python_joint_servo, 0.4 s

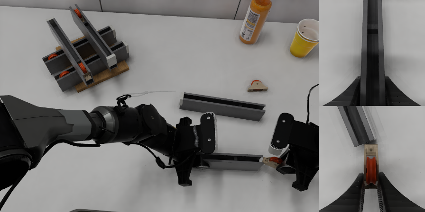R joints -4 95 -43 17 47 -85, 244 -268 54, -3 25 -97, 94 -33 -11, 13. L joints -49 120 -68 -66 24 97, 246 -99 31, 2 -62 -79, -100 -5 2, 21. Camera 25 -23 687, 47 5 -88, 10 -100 0
right.servo_j([-0.071, 1.657, -0.749, 0.304, 0.816, -1.491])
right.gripper.move(0.013)
left.servo_j([-0.851, 2.100, -1.183, -1.155, 0.413, 1.700])
left.gripper.move(0.021)

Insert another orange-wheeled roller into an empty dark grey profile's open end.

right.servo_j([-0.033, 1.654, -0.748, 0.302, 0.811, -1.675])
right.gripper.move(0.000)
left.servo_j([-0.852, 2.100, -1.183, -1.154, 0.413, 1.700])
left.gripper.move(0.000)
